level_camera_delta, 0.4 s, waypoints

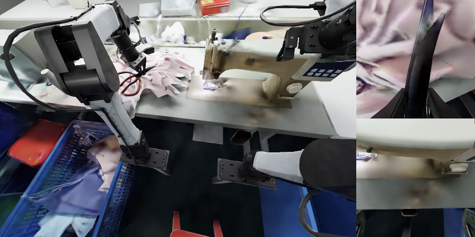R 316 244 312, 10 88 47, 98 -2 -17, 98. L -204 404 485, 9 99 14, 77 1 -63, 24. Camera 556, -6 87 48, 100 7 0

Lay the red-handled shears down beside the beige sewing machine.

R500500500 L615518430497557500476
